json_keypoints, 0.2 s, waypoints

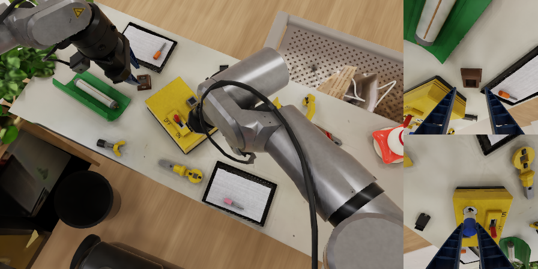R 459 -75 97, 13 22 -97, -87 50 0, 21. L 521 132 52, 8 -25 -96, 88 47 -5, 47. Camera 228 -157 758, 27 10 -96, 35 -94 0
{"right": {"points": [444.3, -101.3, 213.4, 477.2, -84.9, 97.3, 441.7, -64.7, 97.3]}, "left": {"points": [511.8, 162.4, 168.0, 550.2, 147.8, 50.4, 491.5, 116.4, 54.1]}}

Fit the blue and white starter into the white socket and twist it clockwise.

{"right": {"points": [445.4, -100.1, 206.8, 468.8, -78.1, 90.7, 451.3, -68.4, 90.8]}, "left": {"points": [511.9, 162.6, 168.0, 550.3, 147.9, 50.4, 491.6, 116.6, 54.1]}}
